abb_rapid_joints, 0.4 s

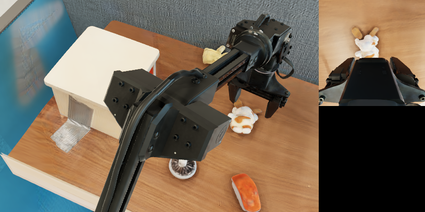R joints -10 34 -16 2 69 -7, 419 -74 77, 1 -1 -100, -7 -100 1, 56. Camera -10 -112 620, 52 26 -81, 45 -89 0
MoveAbsJ [-10.4,34.4,-16.1,1.7,68.7,-7.0], vmax, fine, tool0;
g_MoveTo 56.0;

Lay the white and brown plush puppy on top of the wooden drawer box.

MoveAbsJ [-9.7,34.3,-15.6,1.8,68.5,-6.6], vmax, fine, tool0;
